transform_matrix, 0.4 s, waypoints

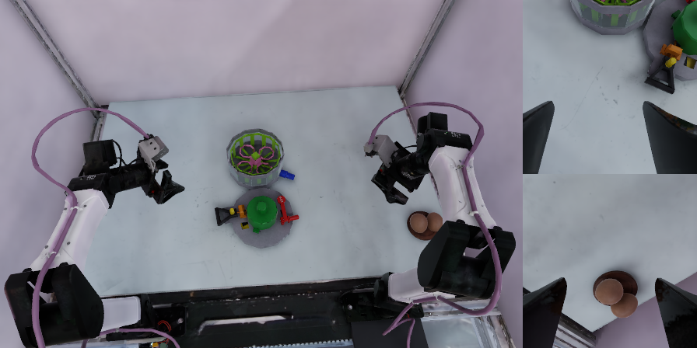R 281 -374 148, 25 20 -95, 78 -62 7, 80. L 344 225 177, 48 -72 -50, -83 -55 -1, 83. Camera -91 5 923, 49 -2 -87, -7 -100 -1
right matrix: 0.576 0.779 0.248 0.281 0.756 -0.623 0.201 -0.374 0.311 0.071 -0.948 0.148; gripper: 0.080
left matrix: 0.270 -0.835 0.480 0.344 -0.417 -0.551 -0.723 0.225 0.868 -0.005 -0.497 0.177; gripper: 0.083

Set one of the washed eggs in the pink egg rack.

right matrix: 0.521 0.841 0.149 0.223 0.810 -0.542 0.225 -0.447 0.270 0.004 -0.963 0.105; gripper: 0.081
left matrix: 0.270 -0.835 0.480 0.344 -0.417 -0.550 -0.723 0.225 0.868 -0.005 -0.497 0.177
